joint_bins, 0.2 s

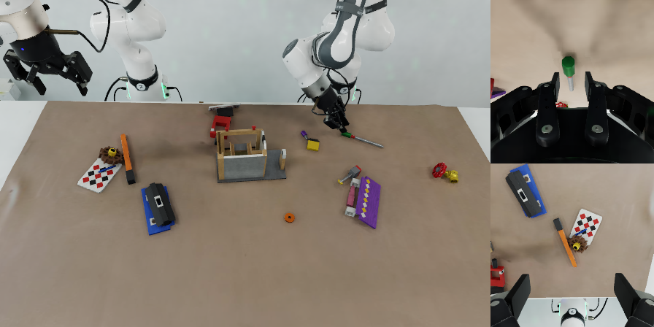R joints 7 -3 -8 -90 -1 83 1, 517 -412 371, -8 -1 -100, -1 -100 1, 88. L joints -26 -24 -20 -169 45 125 42, 292 356 39, 30 64 -71, -90 43 1, 35. Camera 1073 -34 853, -60 3 -80, 2 100 3

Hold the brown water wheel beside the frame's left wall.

128 128 128 128 128 128 128 255 127 129 129 128 129 128 128 102
